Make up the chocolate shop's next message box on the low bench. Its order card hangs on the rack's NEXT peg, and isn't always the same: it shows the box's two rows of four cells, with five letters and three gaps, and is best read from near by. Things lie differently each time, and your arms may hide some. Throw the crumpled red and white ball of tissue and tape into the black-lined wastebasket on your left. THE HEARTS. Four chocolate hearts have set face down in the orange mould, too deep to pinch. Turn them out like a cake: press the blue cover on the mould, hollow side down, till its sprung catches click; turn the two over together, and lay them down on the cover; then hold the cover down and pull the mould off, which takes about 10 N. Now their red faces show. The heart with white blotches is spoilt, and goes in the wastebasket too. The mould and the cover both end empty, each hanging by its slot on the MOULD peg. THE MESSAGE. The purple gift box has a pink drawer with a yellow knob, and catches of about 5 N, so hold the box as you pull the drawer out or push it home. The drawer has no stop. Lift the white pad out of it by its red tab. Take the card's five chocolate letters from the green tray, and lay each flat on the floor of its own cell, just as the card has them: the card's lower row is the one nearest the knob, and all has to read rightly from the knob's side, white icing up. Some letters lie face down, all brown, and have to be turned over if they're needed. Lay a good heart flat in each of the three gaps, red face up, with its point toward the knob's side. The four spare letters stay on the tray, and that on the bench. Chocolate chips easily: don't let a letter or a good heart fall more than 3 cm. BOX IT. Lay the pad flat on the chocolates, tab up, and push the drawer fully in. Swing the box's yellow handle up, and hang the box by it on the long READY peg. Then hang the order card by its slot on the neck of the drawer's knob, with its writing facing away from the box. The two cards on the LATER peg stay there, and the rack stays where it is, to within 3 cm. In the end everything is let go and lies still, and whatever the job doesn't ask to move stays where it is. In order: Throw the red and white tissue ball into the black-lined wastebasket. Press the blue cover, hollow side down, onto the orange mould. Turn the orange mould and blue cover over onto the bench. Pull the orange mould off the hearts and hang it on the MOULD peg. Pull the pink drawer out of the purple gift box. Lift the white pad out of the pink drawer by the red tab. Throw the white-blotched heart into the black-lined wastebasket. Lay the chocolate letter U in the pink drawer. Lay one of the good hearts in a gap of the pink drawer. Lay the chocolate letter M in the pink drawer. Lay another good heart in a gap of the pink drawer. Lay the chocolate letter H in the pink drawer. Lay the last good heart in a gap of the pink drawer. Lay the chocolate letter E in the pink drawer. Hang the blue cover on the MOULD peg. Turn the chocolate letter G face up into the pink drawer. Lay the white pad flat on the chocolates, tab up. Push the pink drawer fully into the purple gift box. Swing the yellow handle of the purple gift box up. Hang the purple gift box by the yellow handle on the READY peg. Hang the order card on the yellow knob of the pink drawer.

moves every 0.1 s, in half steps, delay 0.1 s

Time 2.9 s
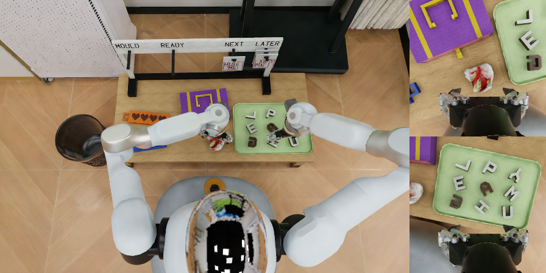C573 R580808338500600500598500520102e629675288 L509824343501600500596499474102e424736314

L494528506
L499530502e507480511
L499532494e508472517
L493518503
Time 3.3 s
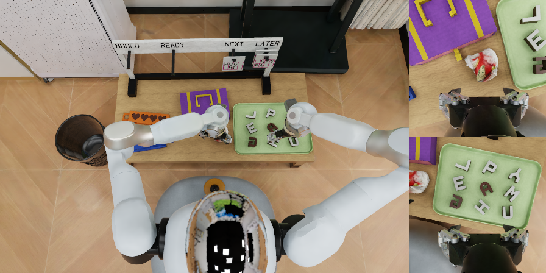C573 R580808338500600500598500520102e629675288 L509831344501600500597499474102e426733316

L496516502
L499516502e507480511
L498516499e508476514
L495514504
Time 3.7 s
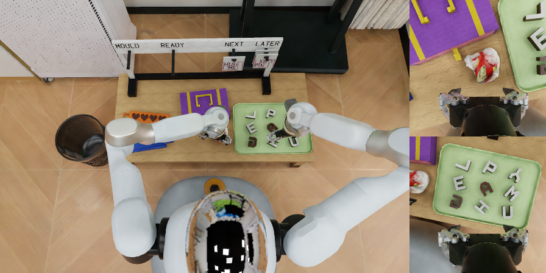C573 R580808338500600500598500520102e629675288 L509834345501600500597499474102e427730318

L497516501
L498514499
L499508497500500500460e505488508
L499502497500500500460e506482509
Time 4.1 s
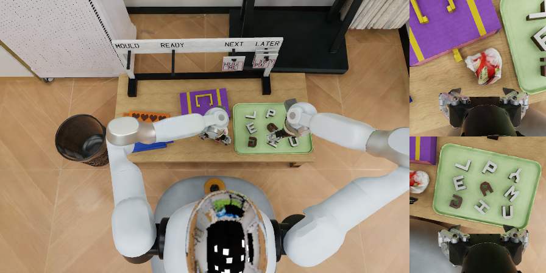C573 R580808338500600500598500520102e629675288 L509836345500600500597500474097e428729318

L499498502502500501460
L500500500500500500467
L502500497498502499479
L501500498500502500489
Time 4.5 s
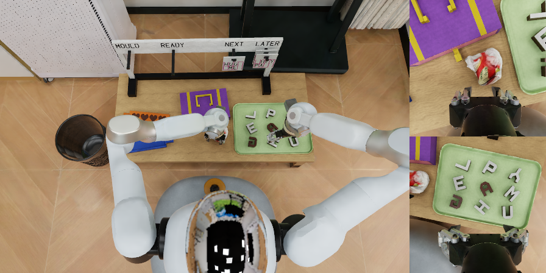C573 R580808338500600500598500520102e629675288 L508837345500600500597500474047e428727319

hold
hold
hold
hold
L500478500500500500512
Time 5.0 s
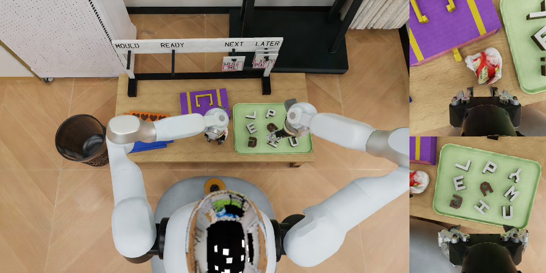C573 R580808338500600500598500520102e629675288 L508837345500600500596500474040e428727319

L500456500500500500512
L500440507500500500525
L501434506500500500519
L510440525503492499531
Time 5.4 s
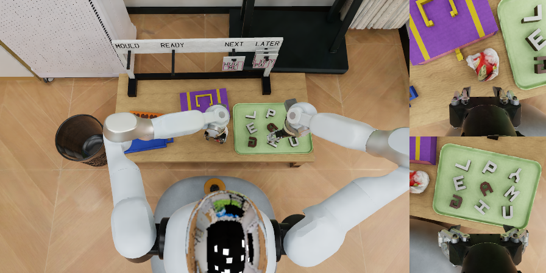C573 R580808338500600500598500520102e629675288 L509828344500600499597500474061e427723320

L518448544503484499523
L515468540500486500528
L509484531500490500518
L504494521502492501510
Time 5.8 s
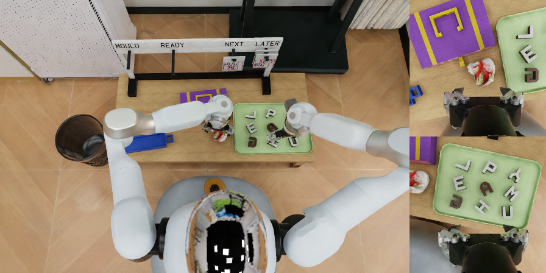C573 R580808338500600500598500520102e629675288 L512819350500600500598500482095e429719322

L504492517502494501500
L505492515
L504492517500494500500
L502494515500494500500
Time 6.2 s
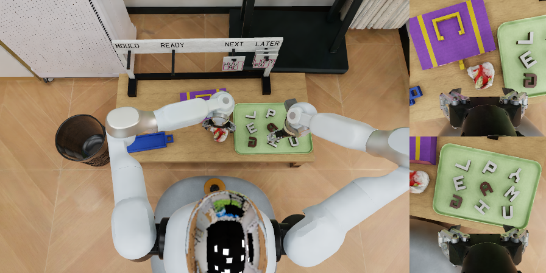C573 R580808338500600500598500520102e629675288 L513818353500600500599500485101e431719323

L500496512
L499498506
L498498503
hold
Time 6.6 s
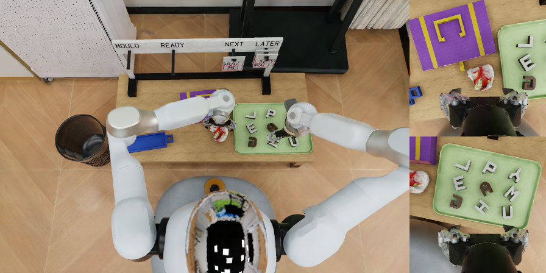C573 R580808338500600500598500520102e629675288 L513817355500600500599500487101e432719323

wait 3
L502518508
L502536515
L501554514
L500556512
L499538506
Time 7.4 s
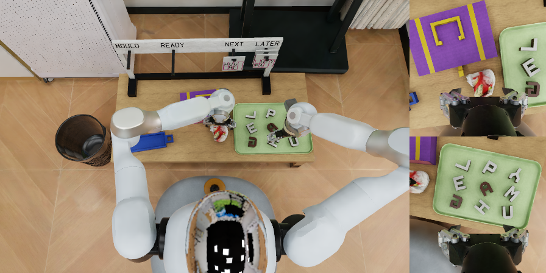C573 R580808338500600500598500520102e629675288 L514824358500600501599500487101e434722323

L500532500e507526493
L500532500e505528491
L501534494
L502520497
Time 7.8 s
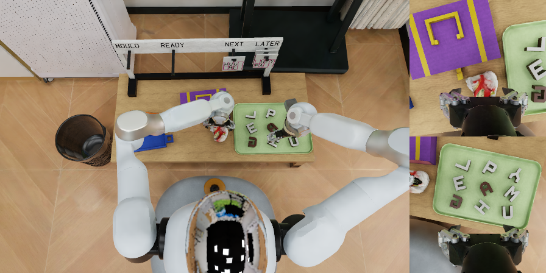C573 R580808338500600500598500520102e629675288 L513831359500600501599500487101e436726322

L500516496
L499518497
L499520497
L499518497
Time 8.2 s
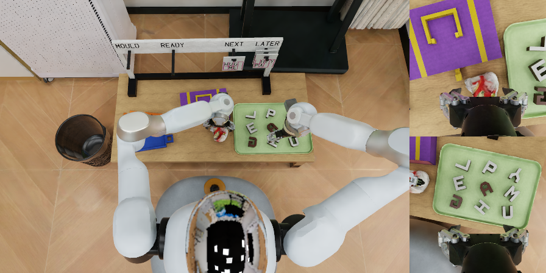C573 R580808338500600500598500520102e629675288 L514834359500600500599500488101e437728321

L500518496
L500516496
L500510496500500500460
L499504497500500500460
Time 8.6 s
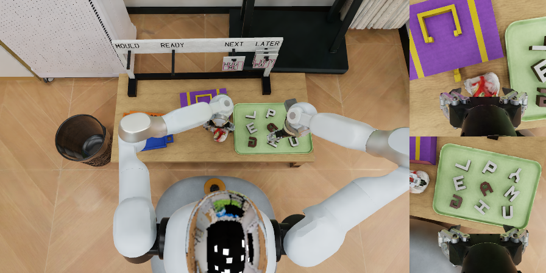C573 R580808338500600500598500520102e629675288 L514837359500600500599500488096e438729321

L501504498500500500460
L499504497500500500467
L499504497500500500467
L499504497500500500467
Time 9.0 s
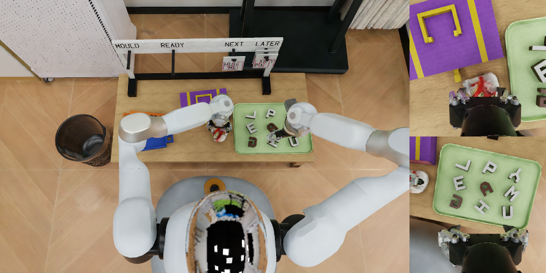C573 R580808338500600500598500520102e629675288 L514837359500600501599500488073e437729321

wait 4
R497500501503494499500 L497480498498504499490
R492498502506488499500 L494458499498506499490
R481496500509476501500e486476508 L486428503502510501490
R475496503513466501500e484468507 L483412504502514501490
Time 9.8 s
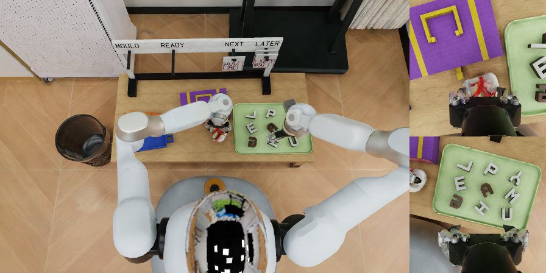C573 R579808339500600503596499527102e629674288 L512832358500600499599500485073e434726321

R470494503519454500500 L453424504501518498490
R458492503522444499500 L421444503501518498490
R445490501525432501500e495480497 L393472498502516501490
R439490504531422503500e488470500 L390488496500516500490
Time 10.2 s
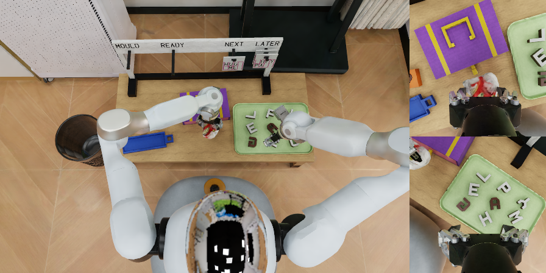C573 R572806342496598519579491560102e627670288 L500819358500600500596500473073e423716320

R443490500532418501500 L380496492500516500490e458336500
R441492497531418500500 L361492504503518507490
R441490501533418499500 L361496497501516506490
R440490503533416499500 L368498494501516506490
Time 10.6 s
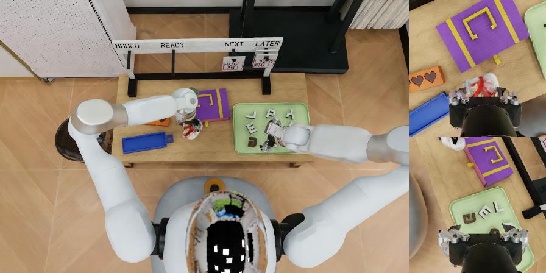C573 R559803345478590537530471591102e625666289 L477819357502600500592498461073e414691318

R444492503533416499500 L369498492500516504490e479422473
R447492510533418499500e488502516 L374496491499516502490e477436472
R450494512533420499500e488510519 L371496496501514503490
R447494510535418500500 L375498493501512503490
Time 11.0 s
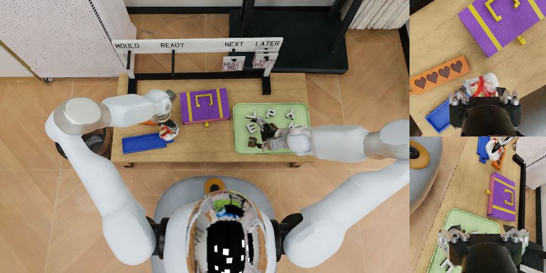C573 R546800347453580537472447580102e621664292 L452819356501600500586500450073e408676313

R447494510535418500500 L381498490499512502490e461478464
R450496509533418499500 L382496493500514500490e471474468
R443494512540422499500 L375496501502514501490
R439492514548428499500e480526532 L373496499499512502490
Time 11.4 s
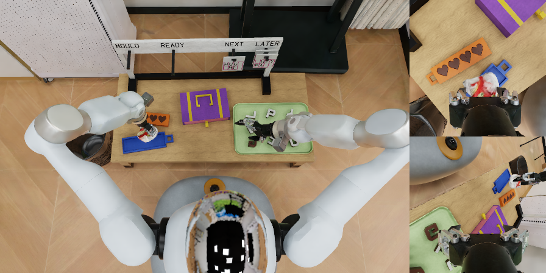C573 R533798348434572521435431532102e616666300 L427819354500600500580500439073e400672305

R427492504562440503500e497536520 L378496500500512500490
R417488505575454508500 L377496502502512501490
R410492482574456510500 L373498499502512501490e494486487
R406492477574454510500 L375496501502514501490e495492492
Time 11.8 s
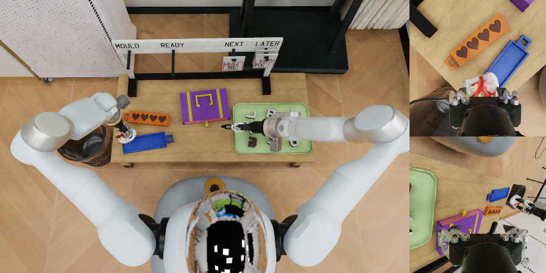C573 R518796351424560525435432466102e612673305 L403819353501600499572499431073e394672299

R409494477574454510500 L368494501501514506490
R414496480574456510500e473566535 L372496501502512501490
R427498485566460508500e481568526 L375498501502514501490
R434496492559468508500 L372498498502512504490
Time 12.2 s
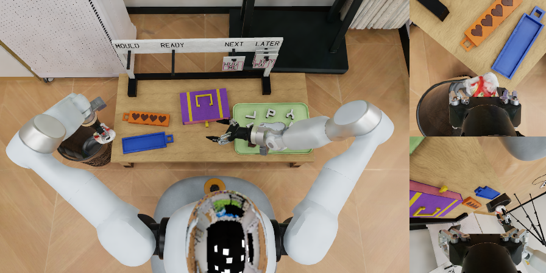C573 R500793347411539525460464416102e606683313 L379819352501600500563499423073e391673297

R444496496548474506500 L388496499501512503490e468536476
R455500493539478505500e521568492 L397496500501510503490e469540478
R471498501527486505500e527556486 L431498509503504499490
R481498505517492503500 L451496507502504501490
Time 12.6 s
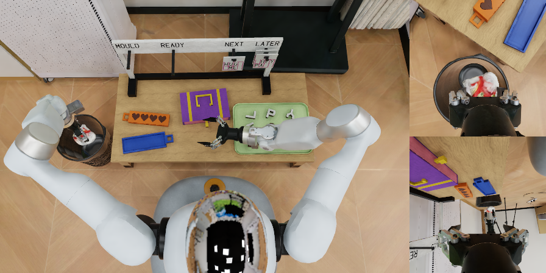C573 R489792345406528518480494402102e605694315 L357819350500600499556499417073e386679294

R491498504509496501500 L477498507
Re509512494 L492498505
Re511512493 L500498504
L501498506
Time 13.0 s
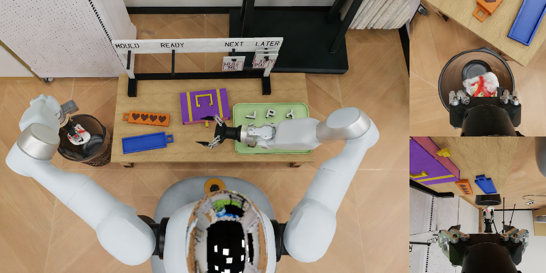C573 R487792346405526517482500402102e607698314 L353819351500600499555500416073e386681294

L501498506
L501498506
hold
hold
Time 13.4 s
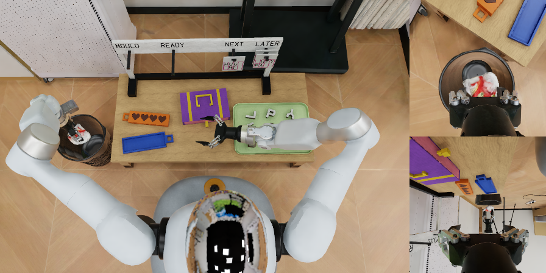C573 R487792346405526517482500402102e607698313 L353819351500600500555500416073e386681294

hold
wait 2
L500500500501500498529
L500498500500500500529
L499500497500500500524
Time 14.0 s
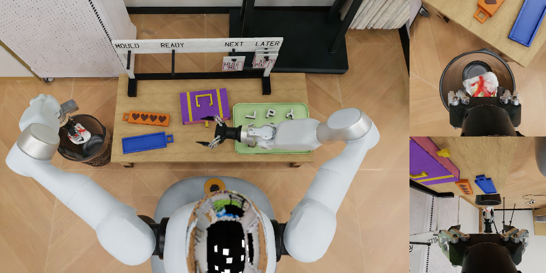C573 R487792346405526517482500402102e607699313 L353818351500600500555500416085e386681294

L499500497500500500508
L501496498
L503490499
L525496497500504500500
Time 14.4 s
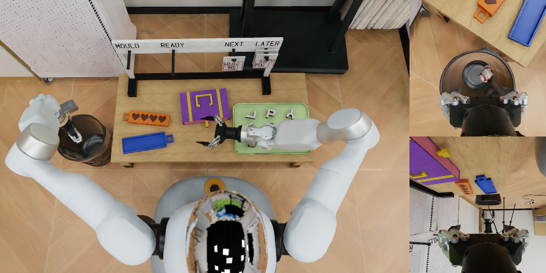C573 R487792346405526517482500402102e608699313 L353818351500600500555500416100e386680294

L546504493500508500500
L581510491500514500500
L604510491500518500500
L622512488499520497500e501482494
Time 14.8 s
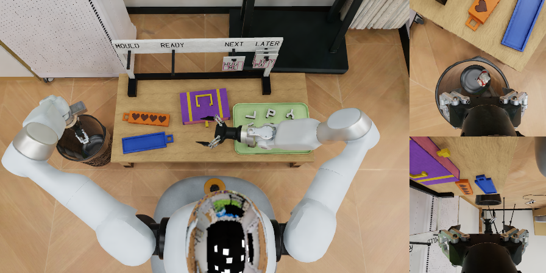C573 R487792346405526517482500402102e608699313 L364819351499600501549501413100e387677293

L622514486498520496500e500488496
L628514490499520497500
L625512492500520500500
L627512489499522497500
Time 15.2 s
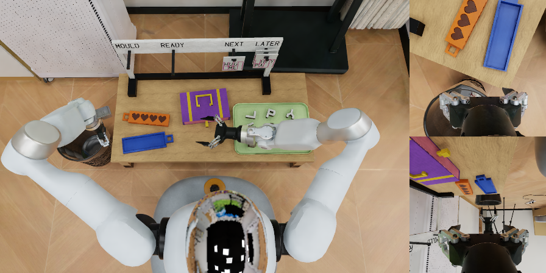C573 R487792346405526517482500402102e608699313 L387821349499600501536501407100e389674294

L623516487499522497500e515504521
L614522486498520499496e518516525
L612528487498518499500
L585526491498516499500
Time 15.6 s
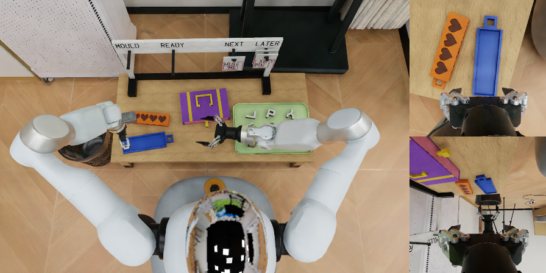C573 R487792346405526517482500402102e608699313 L410825347499600501523501403099e393674299

L565522491498512499500
L530512497
L512504496
hold
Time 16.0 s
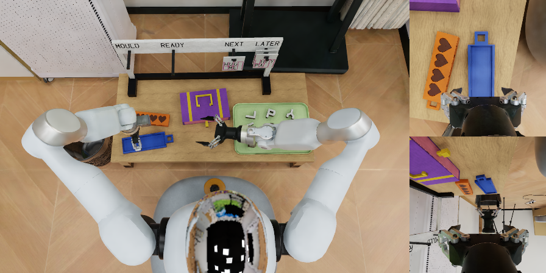C573 R487792346405526517482500402102e608699313 L421828346500600500516500401097e397676304

hold
L504518500
L511536502
L508526502
L505522503
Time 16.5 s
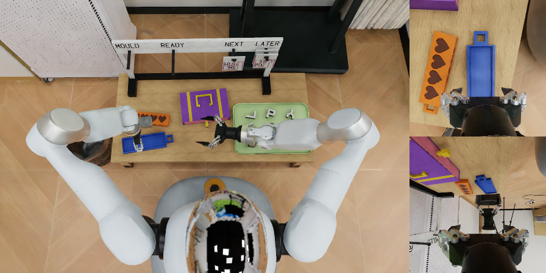C573 R487792346405526517482500402102e608699313 L422832346500600500516500401097e398679306

L506524506
L506526501
L504516505
L502512504
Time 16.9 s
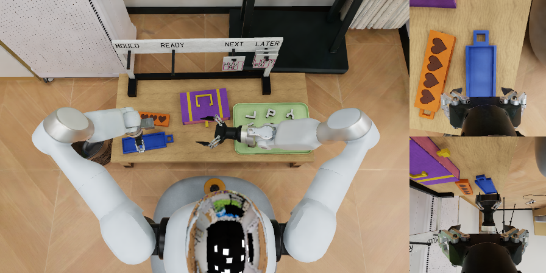C573 R487792346405526517482500402102e608699313 L423837346499600500516500401097e400683308

L502514504
L502516504
L502514504
L502510504
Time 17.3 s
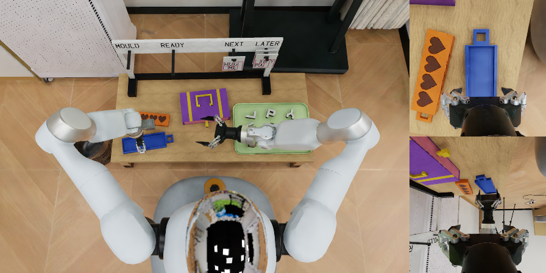C573 R487792346405526517482500402102e608699313 L423840346499600500516500401097e400685309

L501508503501500498494
L501506503501500498494
L500502504500500500471
L500500504500500500474
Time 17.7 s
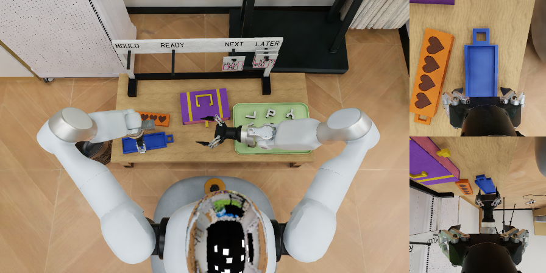C573 R487792346405526517482500402102e608699313 L423841346500600500516500401089e400686309

L501500503500500500483
L502500501500500500490
L502500501500500500490
L502500501500500500490
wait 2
L500480500
L499460502
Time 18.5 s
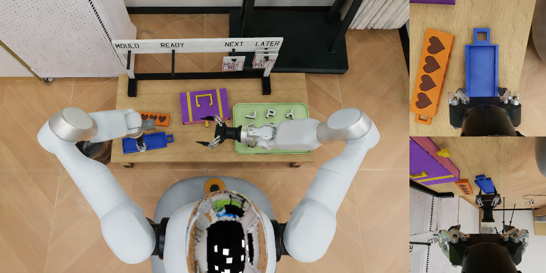C573 R487792346405526517482500402102e608699313 L423841346500600499516500401078e400685309

Re526526481 L506442509501506494490
Re535534474 L517436511501512491490
R484500507 L531422519501522484490
R466506505 L544410527501530475490e477458465
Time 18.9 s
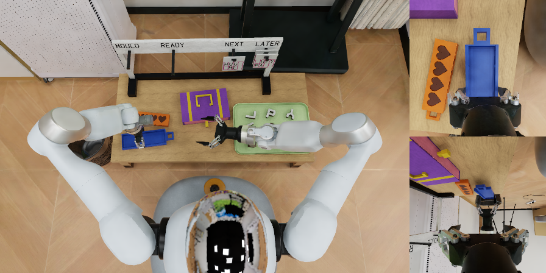C573 R487792346405526517482500402102e611703311 L426829348505600499509499400078e398678306

R449514506e496556495 L538408533503530476490e474468463
R443518509e495570492 L538414533502528478490
R450512512 L532432529502520482490
R460510511 L519448526503514488490
